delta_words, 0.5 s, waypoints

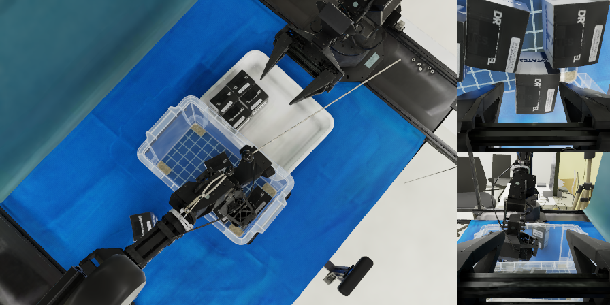R 101 924 323, -68 -2 -73, -73 -3 68, 70. L -3 1175 117, 8 99 -8, 70 -11 -71, 64. Camera 1230, 0 98 20, 100 0 0

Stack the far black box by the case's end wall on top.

R right 0 L left 2 down 10 near 4 tipnear 1 tipleft 1 open 1
